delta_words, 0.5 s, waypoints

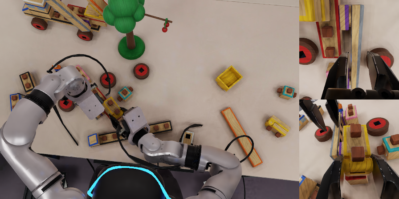R -98 857 196, -65 35 68, 76 23 61, 32. L -195 856 235, 0 100 -4, -77 -3 -63, 25. Camera 917, 0 96 27, 100 0 0

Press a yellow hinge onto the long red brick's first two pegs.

R left 8 down 1 near 2 tipnear 6 ccw 2 tipright 6 close 32 L right 0 open 1
